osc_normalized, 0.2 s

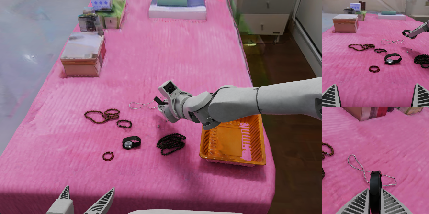R 708 60 89, 70 36 -61, 63 -71 30, 15. L 336 248 104, 92 -3 -39, -2 -100 3, 119. Camera -57 21 805, 72 5 -69, 5 -100 -2

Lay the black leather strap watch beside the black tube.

[0.086, -0.130, 0.020, 0.076, 0.011, -0.090, 0.83, 0.000, 0.000, 0.000, 0.000, 0.000, 0.000, -0.98]
